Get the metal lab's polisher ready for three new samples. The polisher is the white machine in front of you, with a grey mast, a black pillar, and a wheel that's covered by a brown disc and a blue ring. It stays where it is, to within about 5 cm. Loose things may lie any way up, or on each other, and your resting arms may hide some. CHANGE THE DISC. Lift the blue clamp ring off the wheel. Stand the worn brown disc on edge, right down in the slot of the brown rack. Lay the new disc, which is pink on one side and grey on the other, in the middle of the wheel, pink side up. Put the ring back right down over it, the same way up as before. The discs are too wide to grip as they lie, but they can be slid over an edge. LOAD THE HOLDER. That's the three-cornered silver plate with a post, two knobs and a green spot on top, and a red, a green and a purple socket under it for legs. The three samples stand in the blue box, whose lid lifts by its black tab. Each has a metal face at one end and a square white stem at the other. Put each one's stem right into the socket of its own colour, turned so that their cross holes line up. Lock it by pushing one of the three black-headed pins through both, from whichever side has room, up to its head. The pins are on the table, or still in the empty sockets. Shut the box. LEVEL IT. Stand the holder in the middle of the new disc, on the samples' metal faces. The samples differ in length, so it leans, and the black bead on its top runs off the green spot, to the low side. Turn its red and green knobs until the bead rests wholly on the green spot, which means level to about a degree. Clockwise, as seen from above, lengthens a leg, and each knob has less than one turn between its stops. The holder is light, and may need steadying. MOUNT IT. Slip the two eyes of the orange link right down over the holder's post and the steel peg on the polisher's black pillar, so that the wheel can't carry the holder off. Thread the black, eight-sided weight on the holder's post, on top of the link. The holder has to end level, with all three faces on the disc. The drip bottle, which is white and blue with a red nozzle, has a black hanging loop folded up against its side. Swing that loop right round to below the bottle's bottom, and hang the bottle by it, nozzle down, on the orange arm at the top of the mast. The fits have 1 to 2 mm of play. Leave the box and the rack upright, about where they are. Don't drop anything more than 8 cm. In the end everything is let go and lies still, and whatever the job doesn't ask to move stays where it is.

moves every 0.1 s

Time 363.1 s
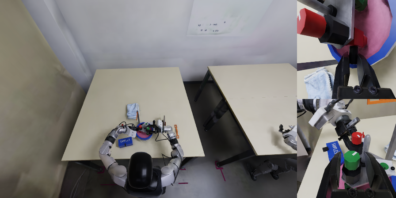C552 R497726351400504508509506599036e553724303 L479743356570565531473564428013e430708302

L496500502
R500498500 L496501502
R500498500 L496501502
R500498500 L496500502
R500498501 L496501502
R500498502500509500500 L496501502
R501498503500518500500 L496500502
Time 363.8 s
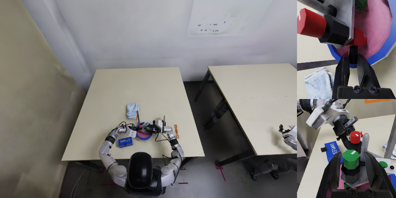C552 R497727351401505515515508599036e555725301 L479743356570565531473564428013e430708302

R500496502500527499500 L497500502
R499492503501531500500 L497501501
R499491502501533499500 L497501501
R501491503501534499500 L497500502
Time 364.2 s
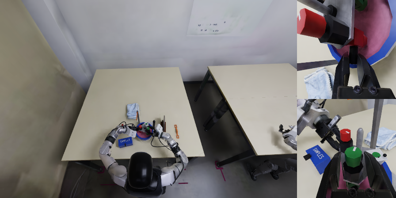C552 R497728352413508550550509586036e560729293 L479743356570565531473564428014e430708303

R502492503501534499500 L496500502
R503493503501534499500 L496501502
R504495502500534499500 L497501502
R505497502500535498500 L496500502
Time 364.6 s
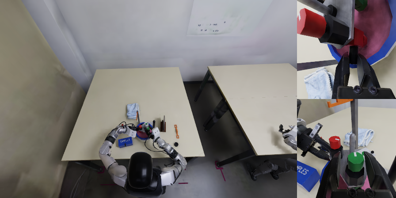C552 R497726353441509580581508559036e557734291 L479743356570565531473564428014e430708303

R505501501498535497500 L496501502
R505501501499534496500 L496500502
R506500500500530496500 L496500502
R506501500500526496500 L497500501
